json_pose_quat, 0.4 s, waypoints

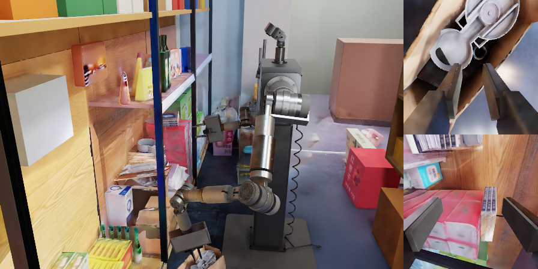R 432 -239 457, 96 -14 -25, 25 -4 97, 57. L 315 505 171, -23 -20 -95, -94 -22 27, 19. Camera 132 1705 1155, 13 -93 -34, -99 -14 0
{"right": {"position": [0.432, -0.239, 0.457], "rotation": [0.462, 0.599, 0.517, 0.400], "gripper": 0.057}, "left": {"position": [0.315, 0.505, 0.171], "rotation": [0.150, 0.782, -0.605, -0.029], "gripper": 0.019}}

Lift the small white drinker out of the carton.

{"right": {"rotation": [0.462, 0.599, 0.517, 0.401], "gripper": 0.056}, "left": {"position": [0.312, 0.501, 0.159], "rotation": [0.152, 0.776, -0.612, -0.033]}}
